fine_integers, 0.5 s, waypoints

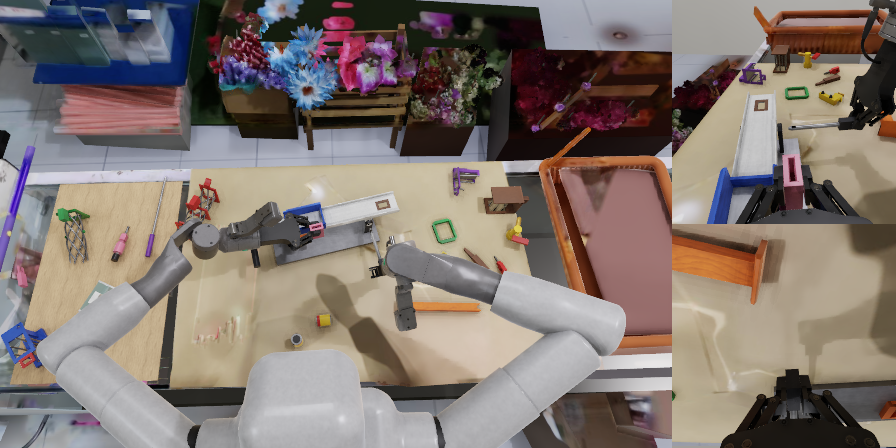R 374 -164 68, 25 6 -97, -22 97 1, 12. L 463 1 138, 21 -94 -27, -98 -21 0, 16. Camera 41 -40 1125, 40 -1 -92, -3 -100 -1
37387,-16378,6843,-3239,28685,537,1186,46287,76,13791,15798,-12783,12080,1602

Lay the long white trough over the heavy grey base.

37386,-16379,6843,-3237,28689,546,0,46281,140,13460,15834,-12768,12052,16
